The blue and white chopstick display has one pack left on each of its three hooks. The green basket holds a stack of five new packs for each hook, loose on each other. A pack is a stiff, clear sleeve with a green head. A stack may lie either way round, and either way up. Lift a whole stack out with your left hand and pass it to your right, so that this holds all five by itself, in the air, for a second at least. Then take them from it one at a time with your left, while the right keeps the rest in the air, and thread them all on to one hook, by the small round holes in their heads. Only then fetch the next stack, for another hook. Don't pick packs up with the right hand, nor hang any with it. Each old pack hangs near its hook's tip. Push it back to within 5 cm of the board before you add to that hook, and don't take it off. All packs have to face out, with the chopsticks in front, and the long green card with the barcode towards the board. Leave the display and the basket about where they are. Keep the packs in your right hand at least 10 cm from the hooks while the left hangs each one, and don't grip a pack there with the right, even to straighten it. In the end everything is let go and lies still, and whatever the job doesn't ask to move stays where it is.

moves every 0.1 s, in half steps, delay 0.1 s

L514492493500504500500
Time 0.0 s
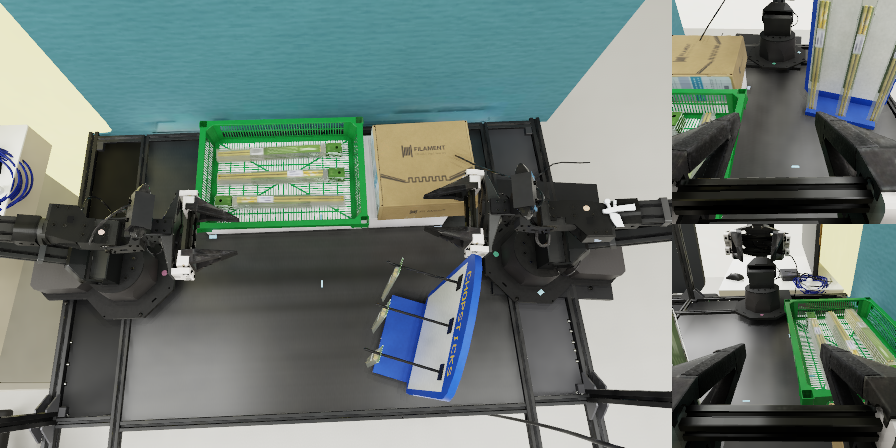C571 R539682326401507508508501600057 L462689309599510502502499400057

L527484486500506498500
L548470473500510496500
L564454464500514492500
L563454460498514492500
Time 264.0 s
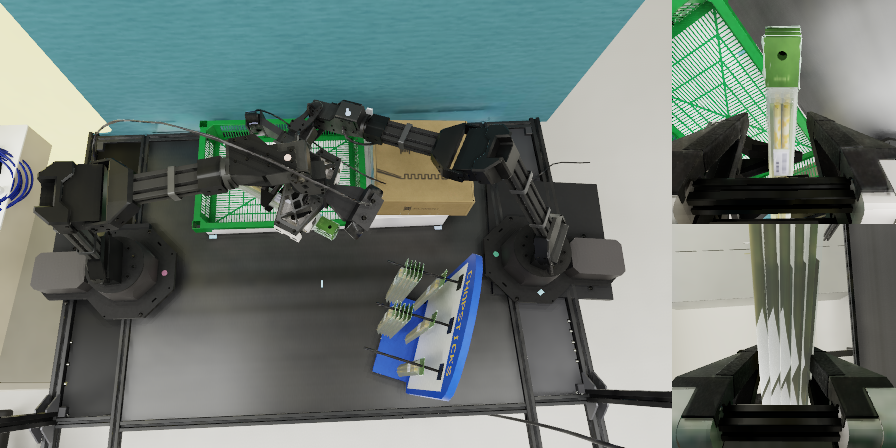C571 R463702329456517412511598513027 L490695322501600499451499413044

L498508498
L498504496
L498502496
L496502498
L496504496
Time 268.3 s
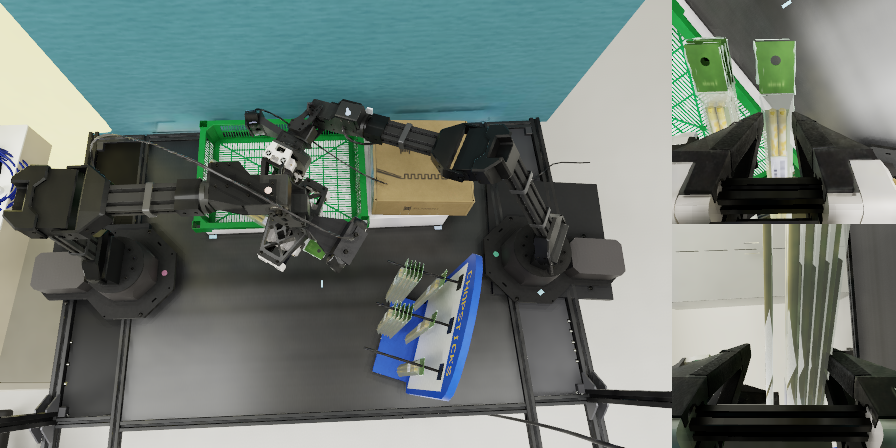C571 R463701329456517412511599513047 L484697308506600497448500415021

R502504500500500500494 L521496445486494461490
R502504500500500500494 L523494443484494459490
R500502498500500500494 L525492447482494459490
R500504498498500500494 L523490449480494459490
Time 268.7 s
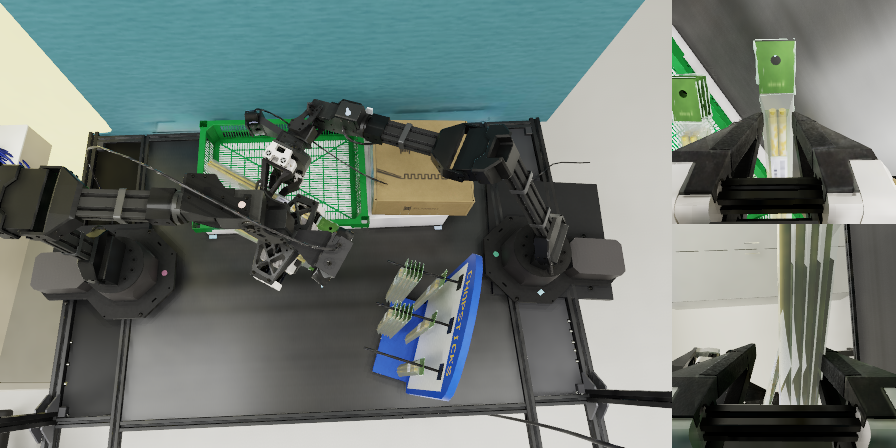C571 R463701329456517412511599513039 L488696298530595489451505413021

R500502500500500500494 L523488453480494459490
R502504498500500500494 L525488453480494459490
R502504498500500500494 L523488451480494459490
R500502500500500500494 L525488451480494459490
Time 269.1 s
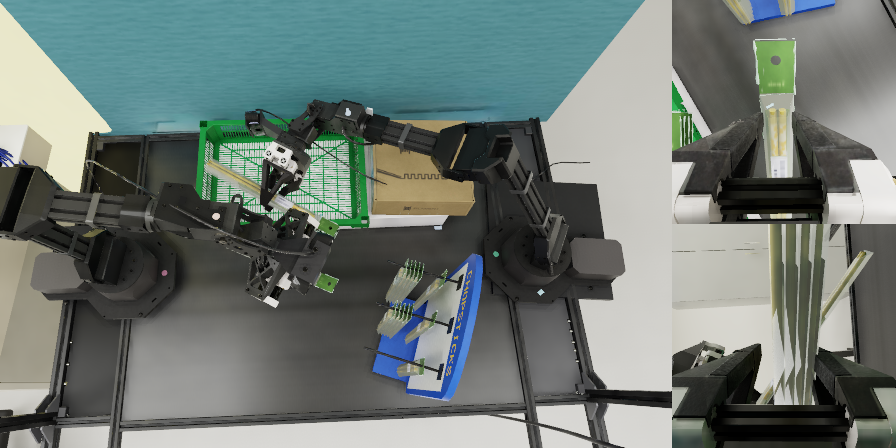C571 R463702329456516411511599513031 L492693290553582480455508411021

R500496500500500500494 L523490453480492461490
R498498500500500500494 L523492453480492461490
R500498502500500500494 L525490453480494459490
R500496502500500500494 L525490451480494459490
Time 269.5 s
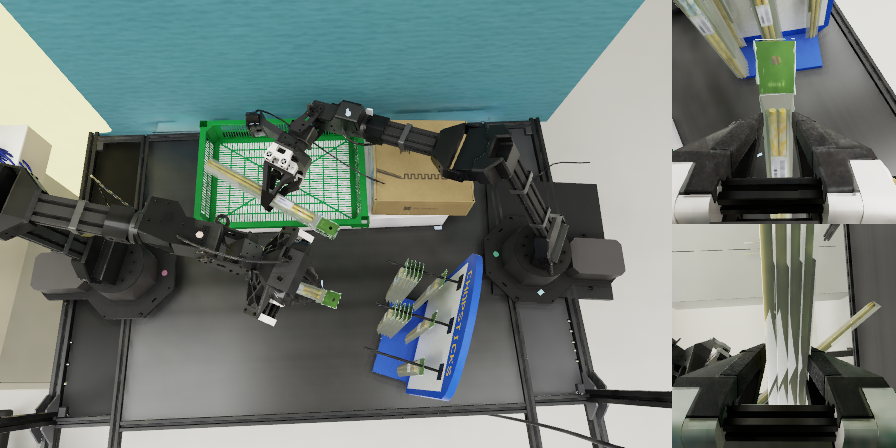C571 R463702329456516412511599513022 L496690281573563474460508409021

R500498502500502500494 L523490453482494461490
R500498500500500500495 L523490451482496459490
R500496500500500500495 L521488455482496459490
R500498500500500500507 L521490457482494459490
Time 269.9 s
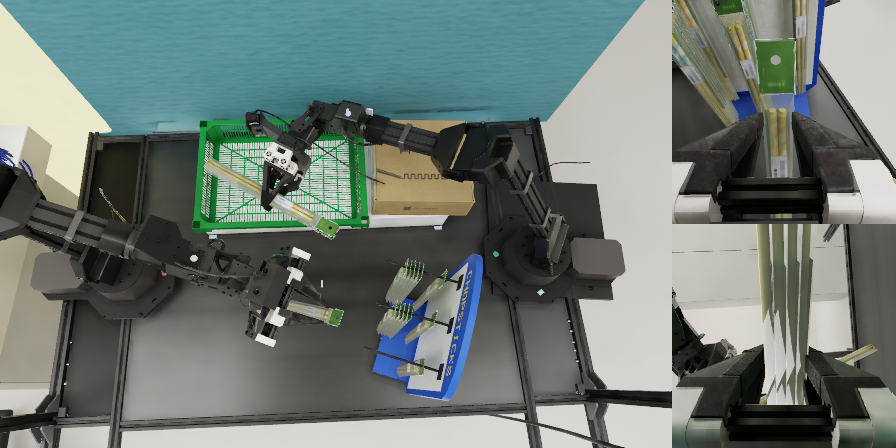C571 R463702329456516412511599513021 L500686272587539469464507407021

L519492459482494461490
L517496459482494463490
L516496461482494463490
L514500463482494463490
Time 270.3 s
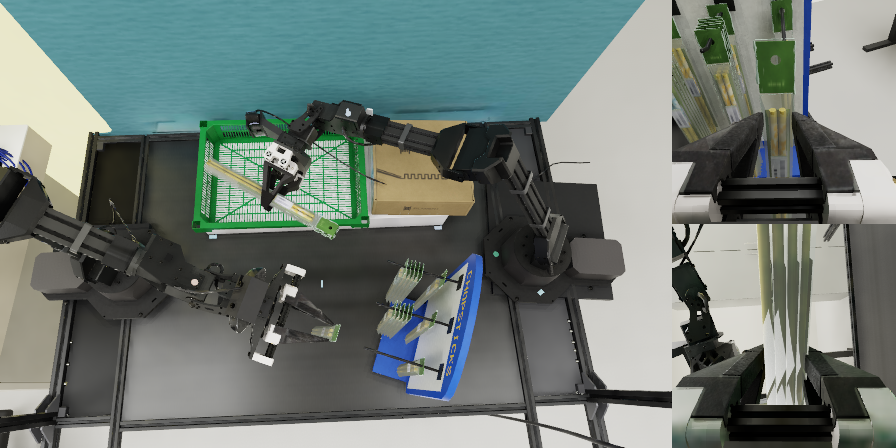C571 R463702329456516412511599513021 L502681265594513469468505405021

L511504477487496475490
L519516487495498490490
L526526494498498498490
L530526498
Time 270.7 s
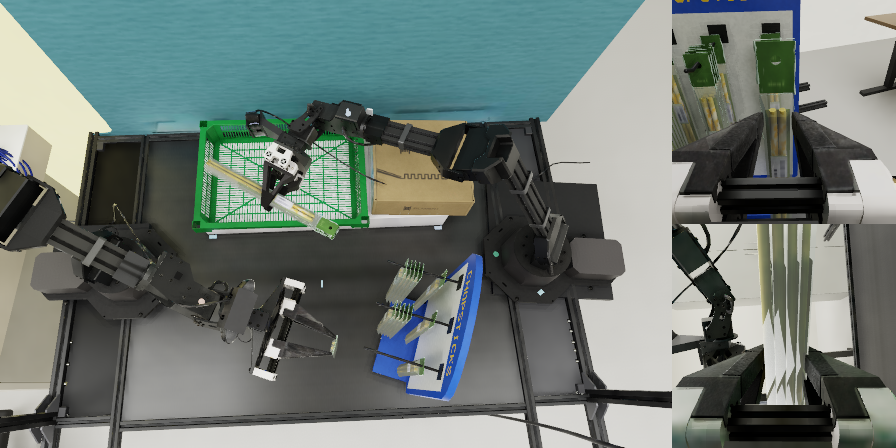C571 R463702329456516412511599513021 L504681261595501470470503405021

L532514498
L530510500500498498490
L530508502500498496490
L530506504
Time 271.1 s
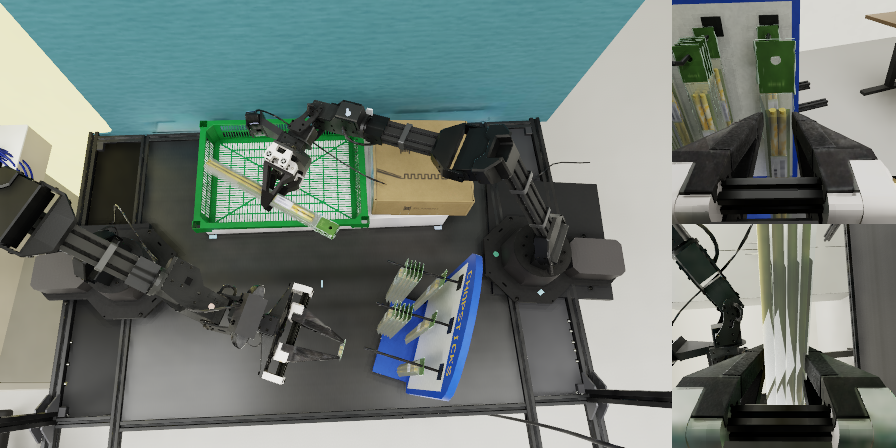C571 R463702329456516412511599513021 L507683260595500470470504405021

L530506504
L524508503
L518508505
L516502507
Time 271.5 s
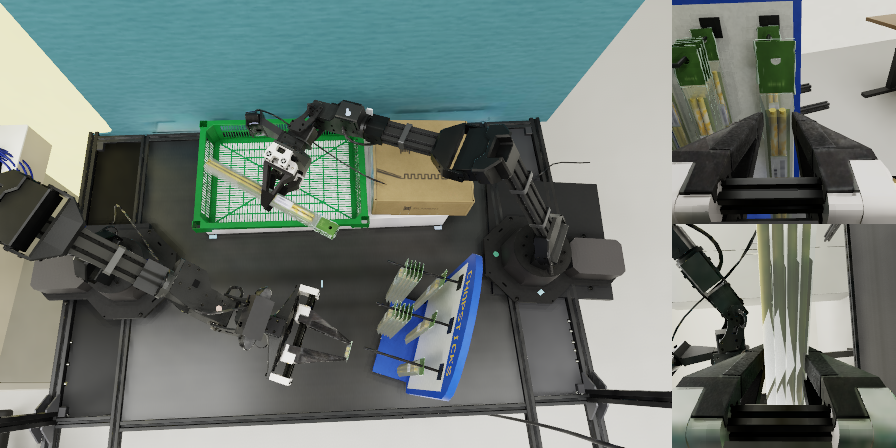C571 R463702329456516412511599513021 L509683260595499470470504405021

L514502507
L514502505
L514504505
L510500505
L506502504
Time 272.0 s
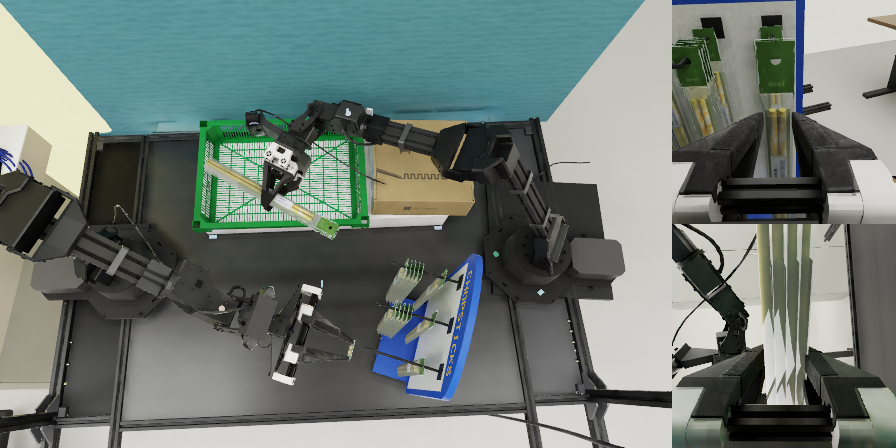C571 R463702329456516412511599513021 L510684260596499471471504405021

hold
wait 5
L500504496
L502506492498500500490
L502506492
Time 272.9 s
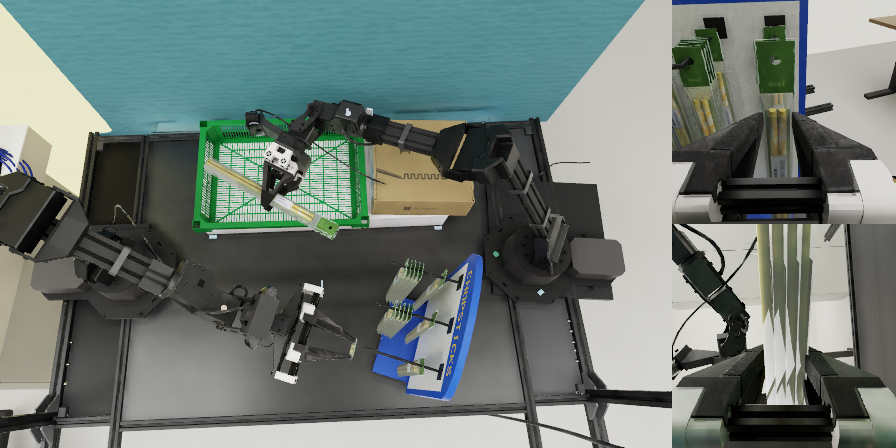C571 R463702329456516412511599513021 L511684261596499471471504404021

L500504494
hold
L498500496
L496500494
L498498494
L498500496
L498498498
L496502496
hold
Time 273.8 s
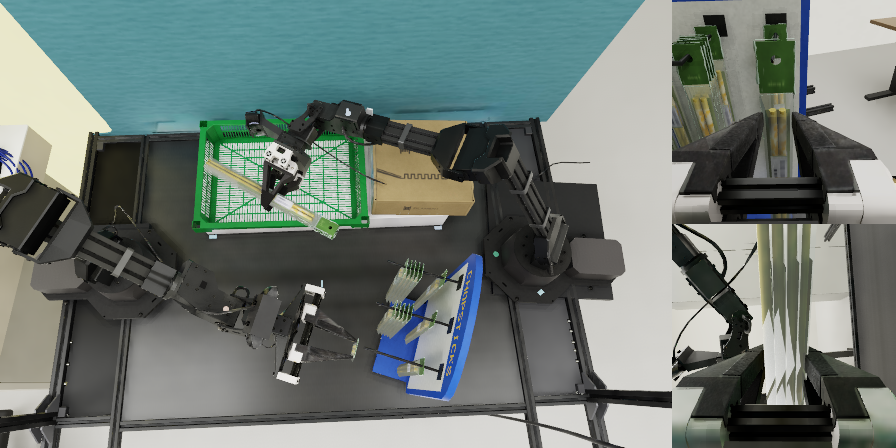C571 R463702329456516412511599513021 L511684260596498471471503404021

hold
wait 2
L500500496
L501498490
L500498492
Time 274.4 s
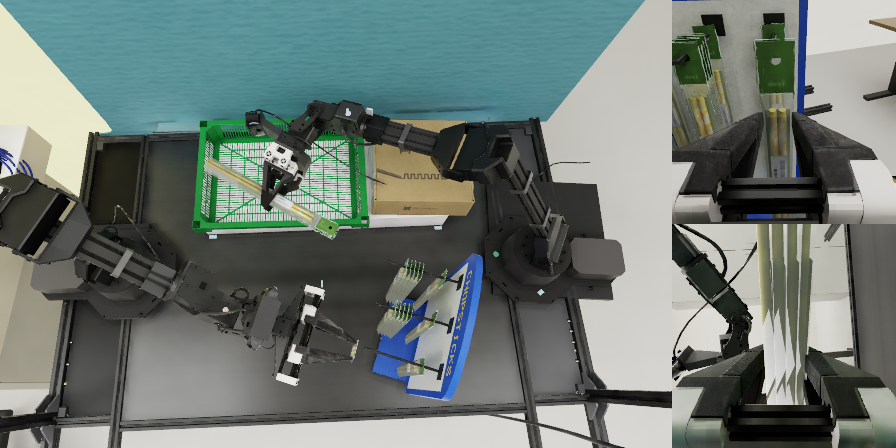C571 R463702329456516412511599513021 L511684260596498471471502404021

L502498494
hold
hold
hold
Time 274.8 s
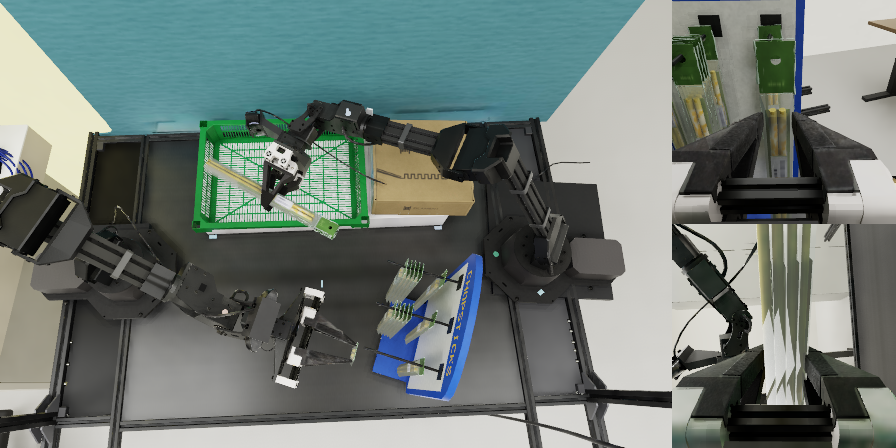C571 R463702329456516412511599513021 L511684259596498471471502404021

hold
hold
hold
hold
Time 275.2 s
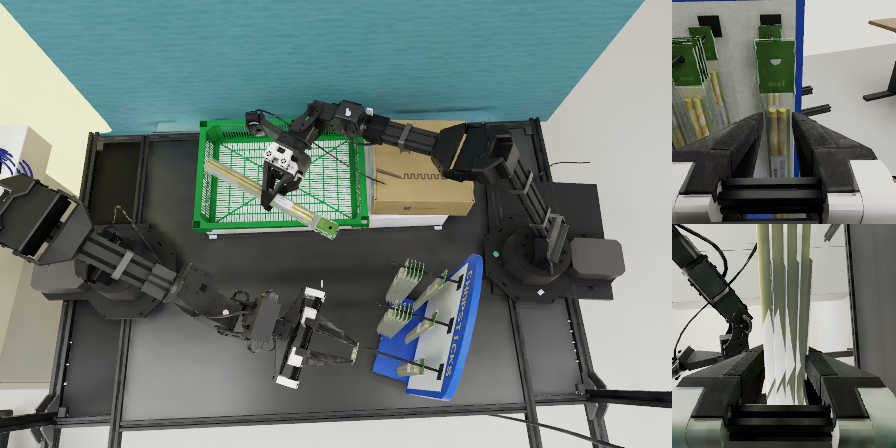C571 R463702329456516412511599513021 L512684259596498471471503404021

hold
L498498496
L497498490
L497500490
L496500494
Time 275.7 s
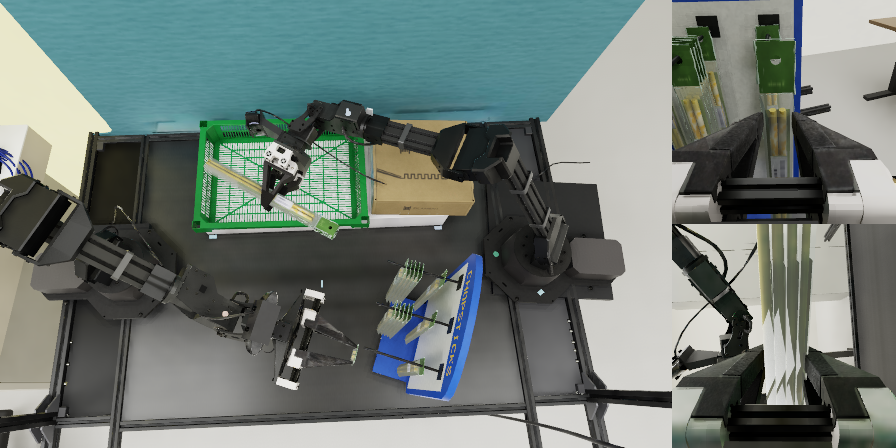C571 R463702329456516412511599513021 L511684258596498471471503404021

hold
hold
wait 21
L498490492
L497480486
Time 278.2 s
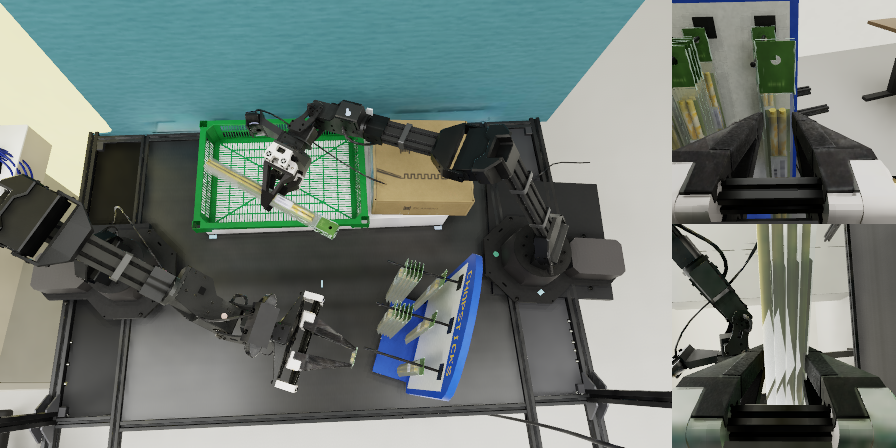C571 R463702329456516412511599513021 L511684258596499471471503404021

L495482484
L497480488
L498482496
L500482500
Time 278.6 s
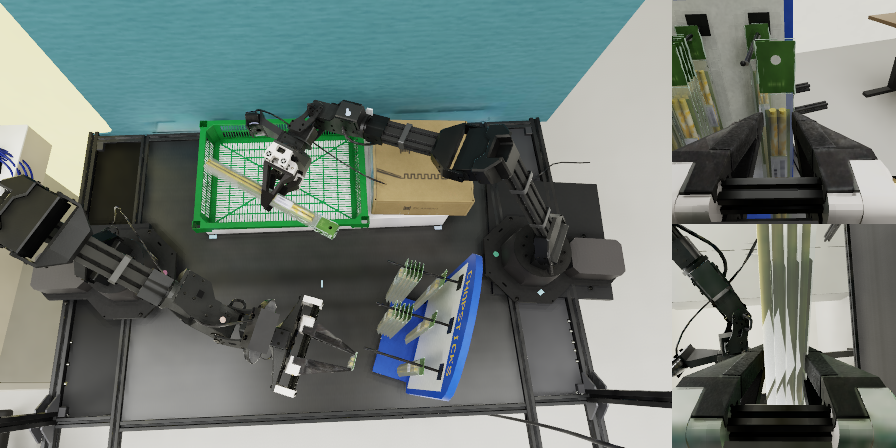C571 R463702329456516412511599513021 L511684256596500471471503404021

L498480498
L498482498
L498484498
L498490496
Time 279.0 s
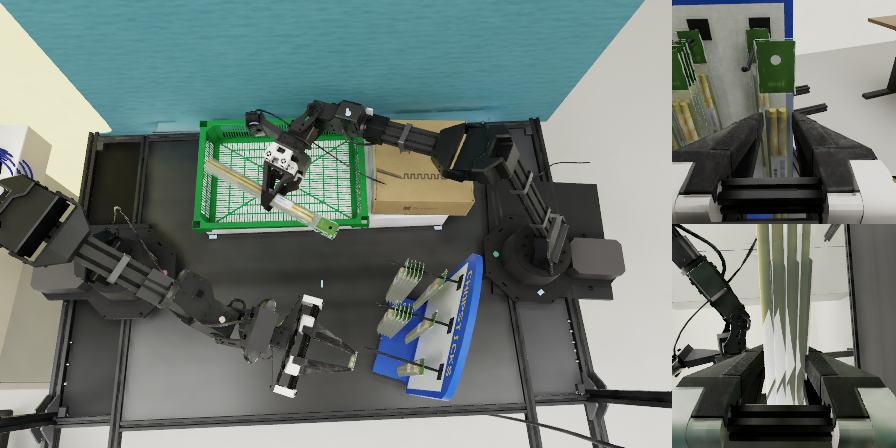C571 R463702329456516412511599513021 L511683256596499471471503404021

L500494498
hold
hold
hold
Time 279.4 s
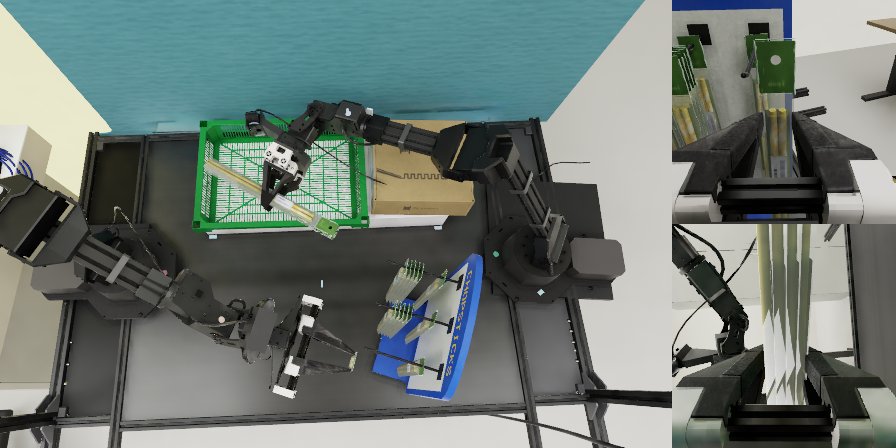C571 R463702329456516412511599513021 L511682256596498471471503404021

hold
L496488492
L493478484
L493482484
L497494490
hold
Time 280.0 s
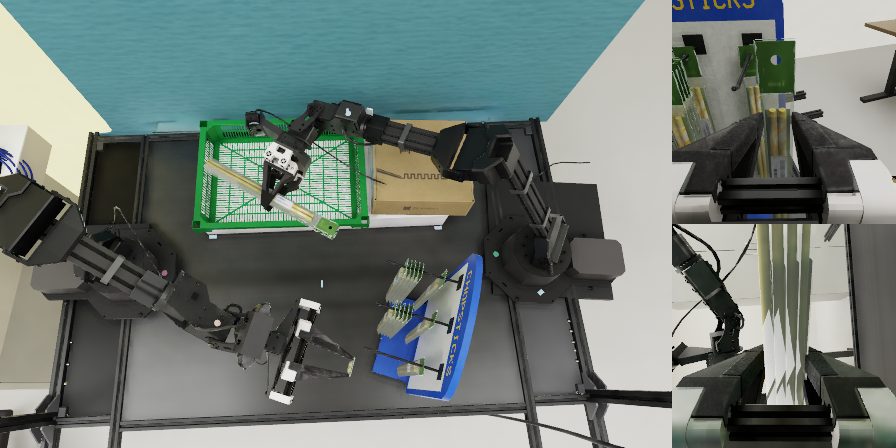C571 R463702329456516412511599513021 L510679253596498470471503404021

hold
hold
hold
hold
hold
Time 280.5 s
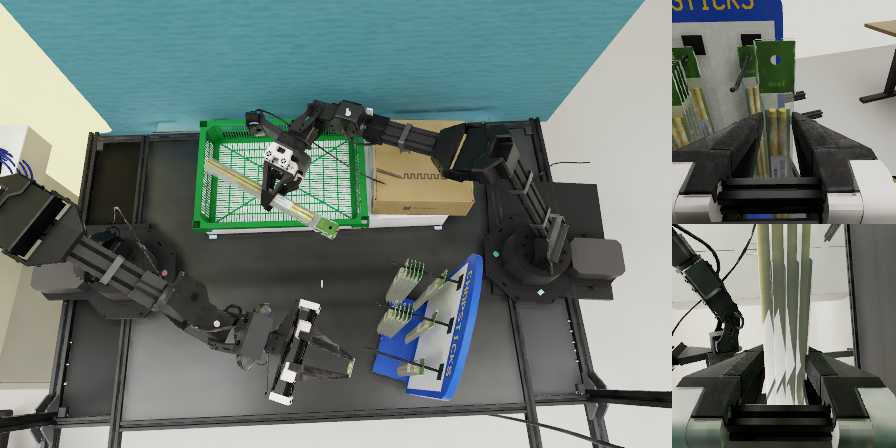C571 R463702329456516412511599513021 L510679253596498471471503404021

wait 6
L500504500
hold
hold
L498488492
L495478482
L493478482
L493484488
L496484496
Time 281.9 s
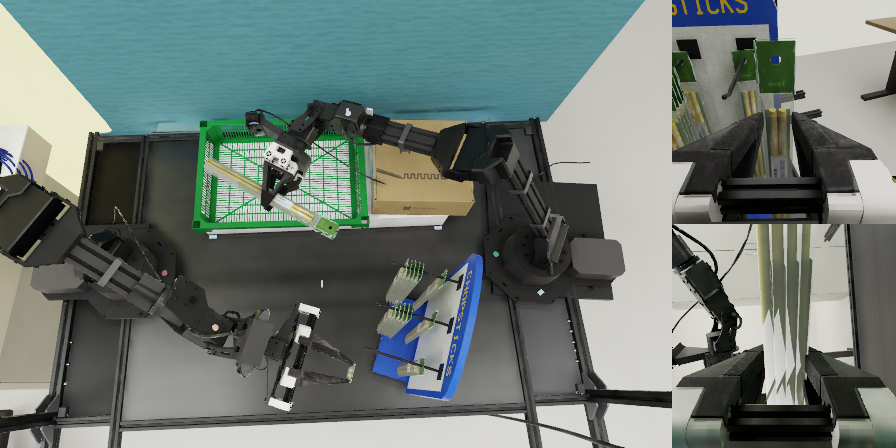C571 R463702329456516412511599513021 L510678251596499471471503404021

L498486500
L498488502
L496490502
L496488500
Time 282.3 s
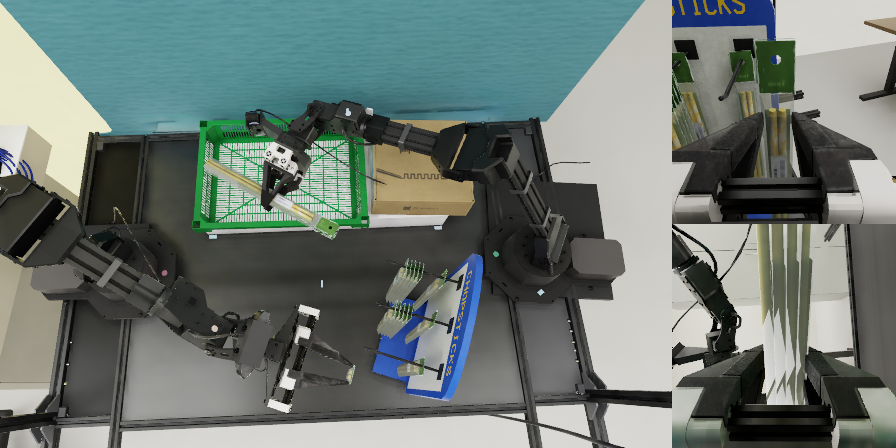C571 R463702329456516412511599513021 L509677251596499471471503404021

L498492502
hold
hold
hold
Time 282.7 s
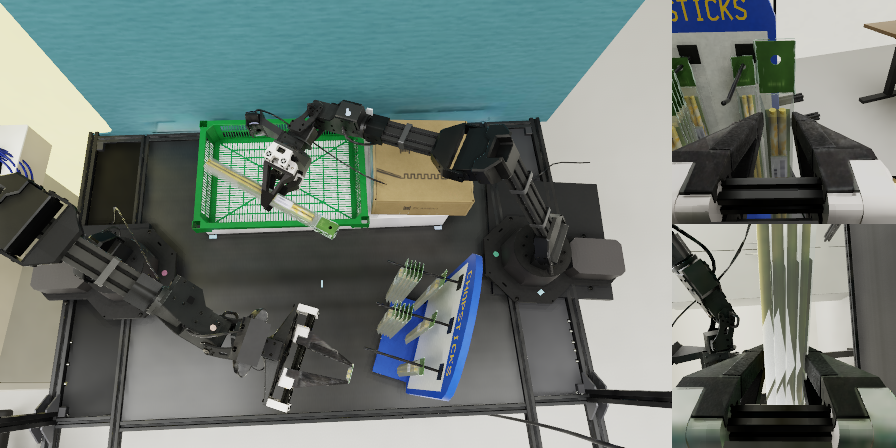C571 R463702329456516412511599513021 L509676251596498471471503404021

hold
L498494492
L497488488
L497492488
L496492492
hold
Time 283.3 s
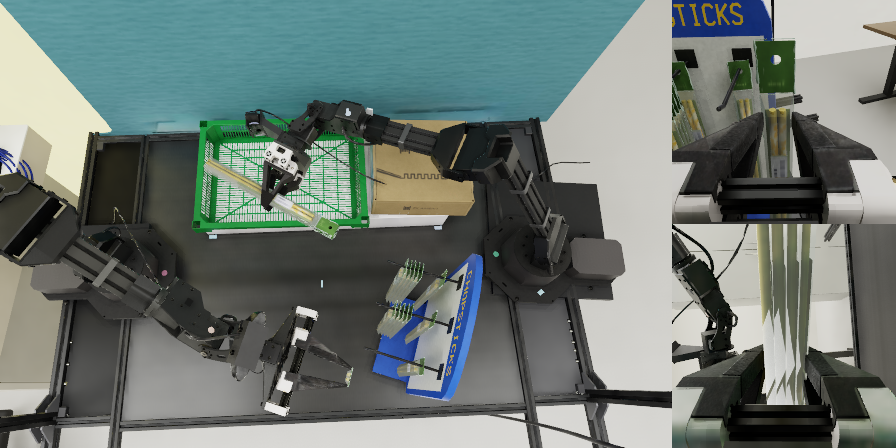C571 R463702329456516412511599513021 L509675250596498471471503404021

hold
hold
hold
L500506506
L497510514
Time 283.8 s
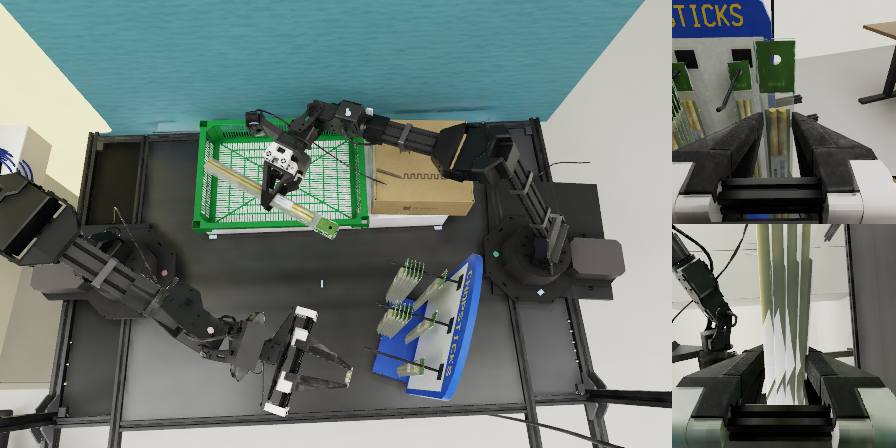C571 R463702329456516412511599513021 L509674250596498471471503404021

L498522528
L497534542
L499538550
L497538550
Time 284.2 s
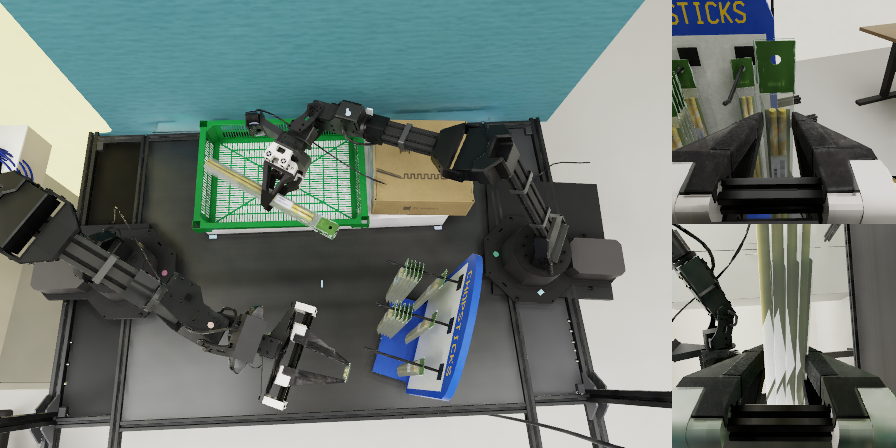C571 R463702329456516412511599513021 L508676254595497470470503405021

L498530536
L498530532
L498530528
L500530532
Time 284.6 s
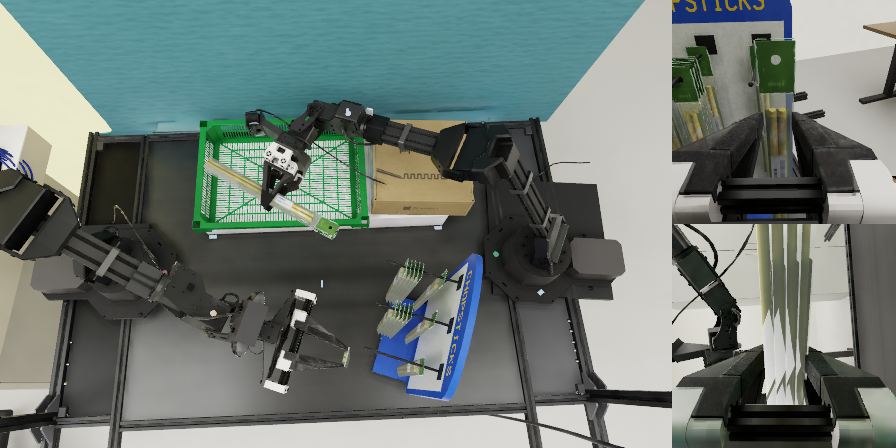C571 R463702329456516412511599513021 L508679258595497470470503405021

L500526526
L505526518
L509526513
L513528513
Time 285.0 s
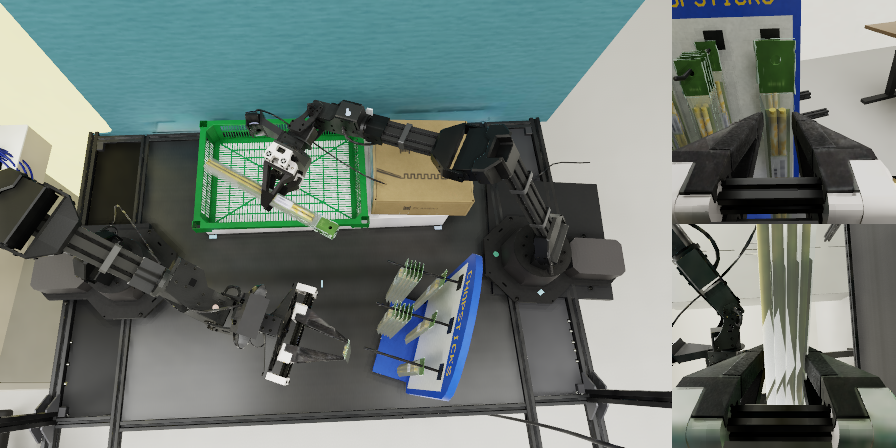C571 R463702329456516412511599513021 L508680260595496470470504405021

L517530511
L519530509
L517522509
L511516511
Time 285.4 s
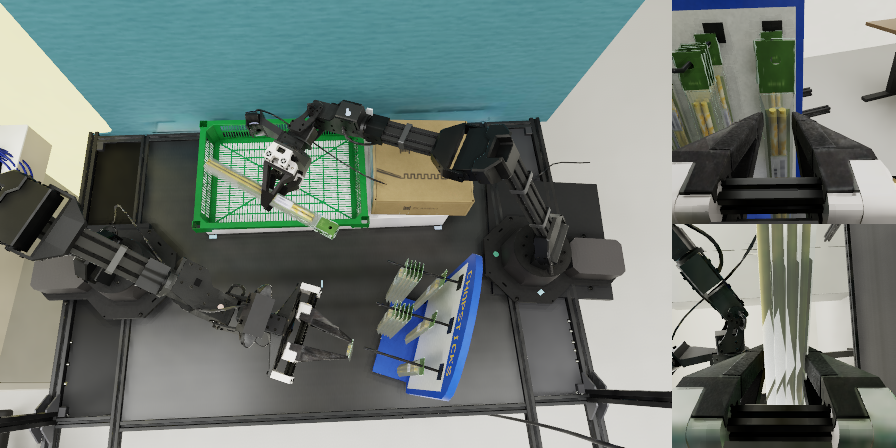C571 R463702329456516412511599513021 L510683260595497470470504405021

L509512511
L508516508
L508514508
L508516508
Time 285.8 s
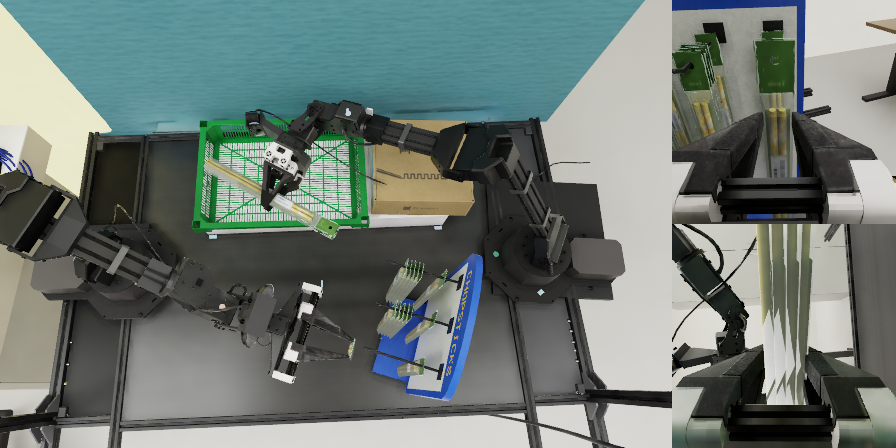C571 R463702329456516412511599513021 L510683260595498470470504405021

L506510508
L504506504
L502504502
hold
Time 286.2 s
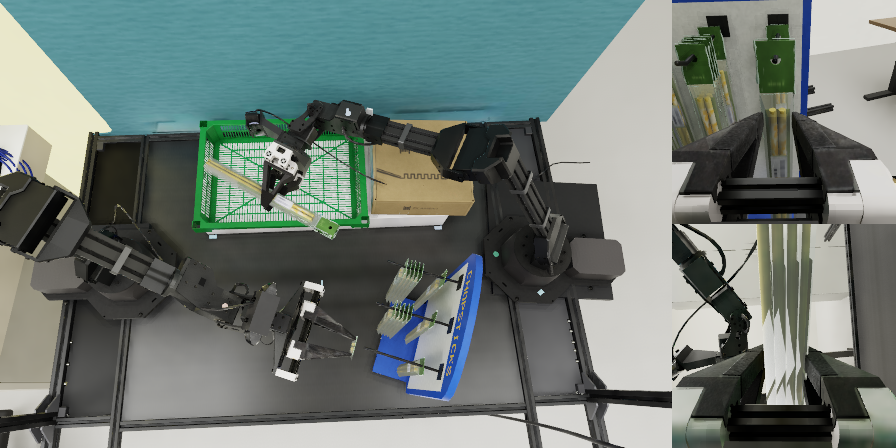C571 R463702329456516412511599513021 L511684261596498471471503404021

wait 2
L506502498
L512502497
L510502497
L510504497
